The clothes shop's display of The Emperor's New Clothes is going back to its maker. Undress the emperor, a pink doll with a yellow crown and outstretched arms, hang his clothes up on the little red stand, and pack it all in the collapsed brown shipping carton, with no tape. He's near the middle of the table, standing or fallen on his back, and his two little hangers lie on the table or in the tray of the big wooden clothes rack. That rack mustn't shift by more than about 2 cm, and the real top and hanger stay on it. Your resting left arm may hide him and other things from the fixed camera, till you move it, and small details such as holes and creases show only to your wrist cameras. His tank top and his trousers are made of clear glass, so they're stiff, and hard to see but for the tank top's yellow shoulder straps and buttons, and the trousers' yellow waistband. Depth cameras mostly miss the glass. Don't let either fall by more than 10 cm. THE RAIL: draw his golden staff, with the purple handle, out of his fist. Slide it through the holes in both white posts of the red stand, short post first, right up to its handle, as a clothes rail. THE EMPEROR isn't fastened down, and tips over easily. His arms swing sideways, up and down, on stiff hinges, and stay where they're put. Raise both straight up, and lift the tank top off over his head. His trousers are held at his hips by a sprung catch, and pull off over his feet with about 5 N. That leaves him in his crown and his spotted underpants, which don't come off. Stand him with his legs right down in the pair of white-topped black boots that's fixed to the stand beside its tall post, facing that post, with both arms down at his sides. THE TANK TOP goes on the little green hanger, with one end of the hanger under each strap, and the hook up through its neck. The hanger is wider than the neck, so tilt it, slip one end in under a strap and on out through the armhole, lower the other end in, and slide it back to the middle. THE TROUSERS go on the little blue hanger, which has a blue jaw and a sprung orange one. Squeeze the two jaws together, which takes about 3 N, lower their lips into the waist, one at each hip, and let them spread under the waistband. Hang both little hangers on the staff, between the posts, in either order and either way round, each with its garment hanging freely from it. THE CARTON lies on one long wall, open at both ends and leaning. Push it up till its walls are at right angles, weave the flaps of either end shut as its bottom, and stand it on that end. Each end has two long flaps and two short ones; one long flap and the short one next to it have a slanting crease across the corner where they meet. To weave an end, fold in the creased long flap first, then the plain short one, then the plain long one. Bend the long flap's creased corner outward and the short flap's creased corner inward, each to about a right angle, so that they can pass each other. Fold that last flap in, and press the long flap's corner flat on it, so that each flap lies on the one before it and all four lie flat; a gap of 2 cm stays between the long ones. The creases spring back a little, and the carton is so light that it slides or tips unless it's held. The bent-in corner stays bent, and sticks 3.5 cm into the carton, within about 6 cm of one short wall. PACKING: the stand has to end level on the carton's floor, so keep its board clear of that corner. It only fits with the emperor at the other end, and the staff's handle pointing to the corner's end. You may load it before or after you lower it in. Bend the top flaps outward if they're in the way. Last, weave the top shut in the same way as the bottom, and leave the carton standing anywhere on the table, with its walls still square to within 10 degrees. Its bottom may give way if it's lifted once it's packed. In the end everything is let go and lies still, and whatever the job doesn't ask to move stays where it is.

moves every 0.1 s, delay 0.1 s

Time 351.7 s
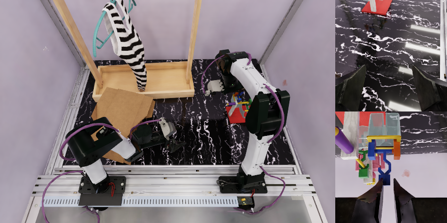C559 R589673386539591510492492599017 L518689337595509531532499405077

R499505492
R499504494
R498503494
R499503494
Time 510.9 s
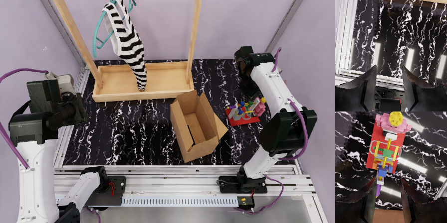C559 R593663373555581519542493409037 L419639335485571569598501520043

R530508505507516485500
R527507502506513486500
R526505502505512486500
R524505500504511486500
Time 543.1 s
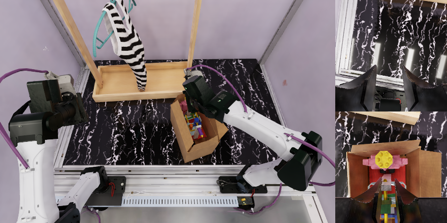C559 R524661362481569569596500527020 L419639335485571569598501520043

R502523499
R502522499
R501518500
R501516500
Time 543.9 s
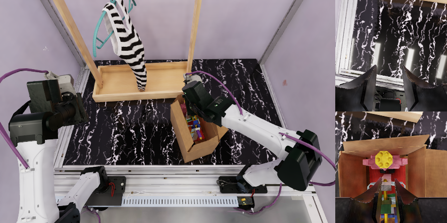C559 R524668362480569570596500527020 L419639335485571569598501520043

R502517499
R502516499
R503515498
R503513498
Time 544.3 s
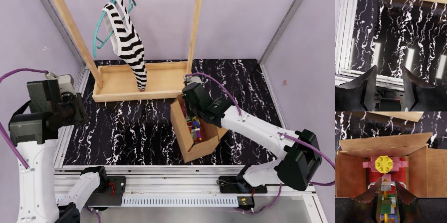C559 R523669363480569570596500527020 L419639335485571569598501520043

R503512498
R503512498
R503512498
R503512498
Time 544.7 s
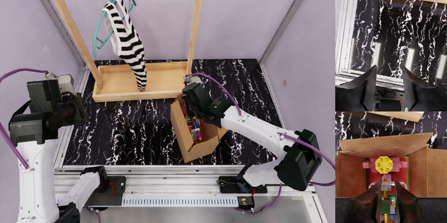C559 R523669363480568570596500527020 L419639335485571569598501520043

R503511498
R503510498
R503510499
R502509498
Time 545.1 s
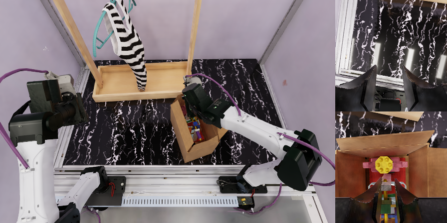C559 R524670362480569570596500527020 L419639335485571569598501520043

R501506499
R501506499
R502506500
R502506499
R501506499
R501506499
R501506499
R501506499
R501506499
R501506499
R502506499
R502506499
R502506499
R501506499
R501506499
R501506499
R501505499
R501508499
R501510499
R501512499
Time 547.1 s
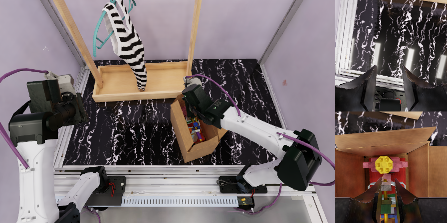C559 R524671362481569569596500527020 L419639335485571569598501520043

R501512500
R501512500
R500512501499500499490
R500512500
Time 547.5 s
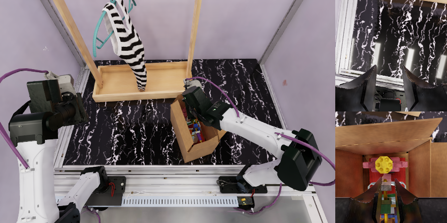C559 R524674362481570569596499527020 L419639335485571569598501520043

R500512500
R500514500
R500515500499499498490
R500514500
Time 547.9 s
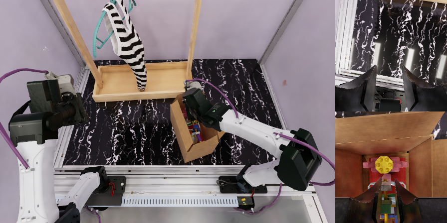C559 R525676362481569569596500527020 L419639335485571569598501520043

R501516499498499497490
R502516499497499497490
R500500500500500500490
hold
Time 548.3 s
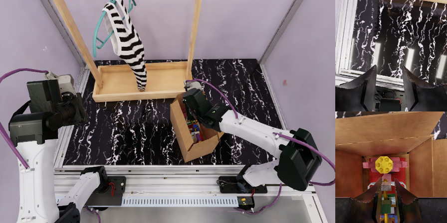C559 R524676362481568571596500527020 L419639335485571569598501520043

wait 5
R500501501
R500502502498500499490
R499503502
R498503503
R498503502497499499514
R498503502497499499512
R498503502497499499511
R499505501497499499500
R500507500496499498500
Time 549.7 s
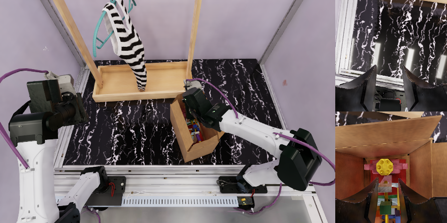C559 R524675363480567571596501527032 L419639335485571569598501520043

R500508499496499498500
R501503497496499498500
R502497495496499498500
R502490492496499498500
R504484488495499497500
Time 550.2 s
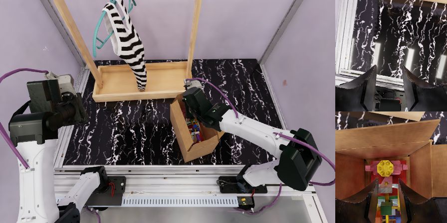C559 R523674363479566572596501526032 L419639335485571569598501520043

R506479485495499497500
R508476483495500497500
R507468484495500497500
R506463485494500496500
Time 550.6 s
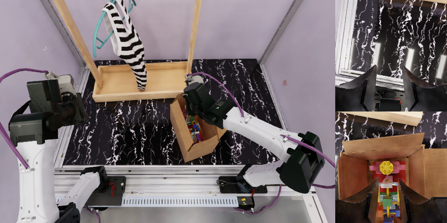C559 R523666363479565573596502526032 L419639335485571569598501520043

R506458487494500495500
R508459487493500494500
R509469486492499493500
R509481486490499492500
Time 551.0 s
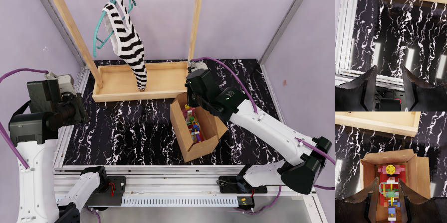C559 R523646363476562575596505526032 L419639335485571569598501520043

R509497486489499491500
R508506487489499490500
R507514488490499491500
R506516489491499492500
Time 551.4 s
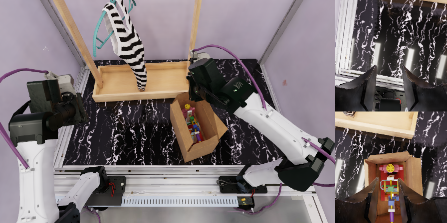C559 R524638362477563574596504526032 L419639335485571569598501520043

R505516491492499493500
R503514492493499494500
R503514492493499495500
R502513493493499495500
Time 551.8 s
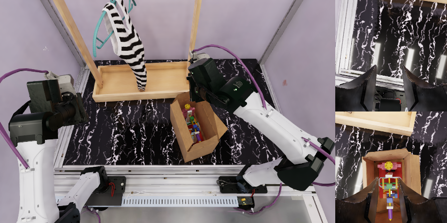C559 R524639361478565573597503526032 L419639335485571569598501520043

R502513493493499495500
R502513493493499495500
R502513493493499495500
R502512493494499495500
R502511494494499496500
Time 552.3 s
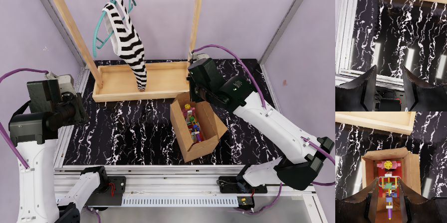C559 R524639361479566572597502526032 L419639335485571569598501520043

R502509494495499497500
R501509494495499497500
R501509494495499497500
R501509494495499497500
R501508494495499497500
R501508494495499497500
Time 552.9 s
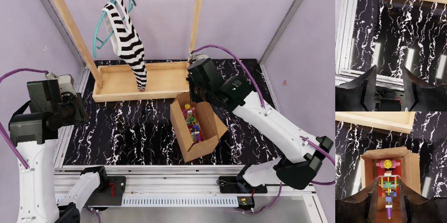C559 R525640361480566572597501526032 L419639335485571569598501520043

R501508495496499497500
R500506495497499498500
R500505495497499499500
R500505495497499499500
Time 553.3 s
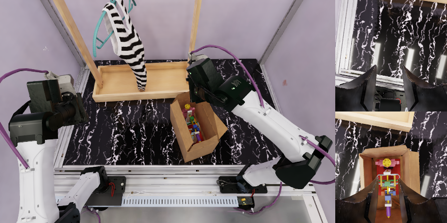C559 R525641361481568571597500526032 L419639335485571569598501520043

R500505495497499499500
R500505495497499498500
R500505495497499498500
R500505496497499499500
R499504497
R499504497
R499504497
R501505494497497499500
R504505491497494498500
R510507482496487497493
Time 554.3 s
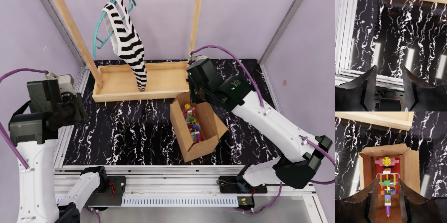C559 R525641360481568570596500526032 L419639335485571569598501520043

R517509474495481495493
R523510465494475494489
R526509463494472494493
R525511461493470493490
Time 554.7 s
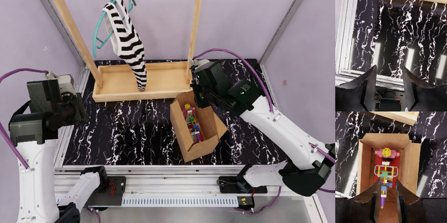C559 R528642355474571566593500537023 L419639335485571569598501520043

R524516460492468492494
R523518460492467491492
R523519459492467491495
R523519457492466491494
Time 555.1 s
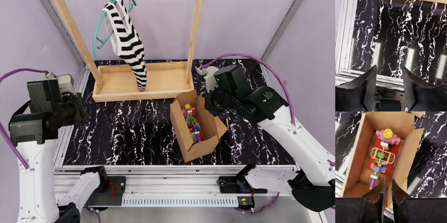C559 R536642345461574555580497561010 L419639335485571569598501520043

R522518456491466492500
R523518455491466492494
R521518457491467493500
R515517464491473495500
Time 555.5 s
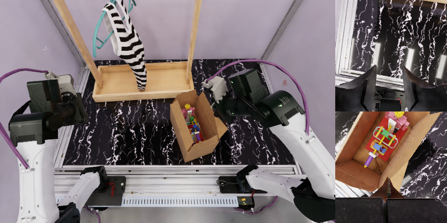C559 R544644336454579541561495579000 L419639335485571569598501520043

R512516466492475496500
R510514469492478497500
R510513471492480497500
R508511474493483498500
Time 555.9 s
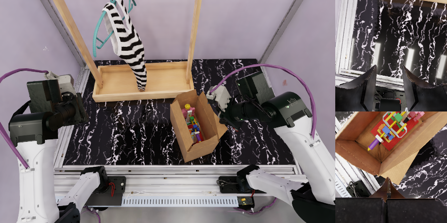C559 R548646329451582529545495589000 L419639335485571569598501520043

R506510476493485499500
R505509478494487500500
R505508479494488500500
R505508479494489500500
